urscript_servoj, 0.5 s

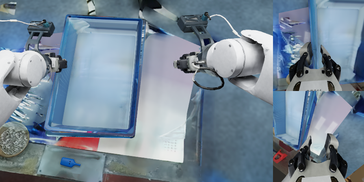R joints 36 -65 -53 -89 62 16 29, 549 -107 200, 42 33 -85, 24 -94 -25, 45. L joints 28 -44 -22 -78 8 20 -51, 603 268 127, 54 -15 -83, -12 -99 11, 26. Camera 178 32 891, 39 -1 -92, -2 -100 0
servoj([0.6354, -1.1338, -0.9209, -1.5570, 1.0769, 0.2716, 0.5125]) # right
rq_move(164) # right
servoj([0.4845, -0.7746, -0.3805, -1.3664, 0.1474, 0.3431, -0.8909]) # left
rq_move(202) # left

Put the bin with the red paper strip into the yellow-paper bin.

servoj([0.4469, -0.7513, -0.3921, -1.3887, 0.1392, 0.3468, -0.9394]) # left
rq_move(163) # left
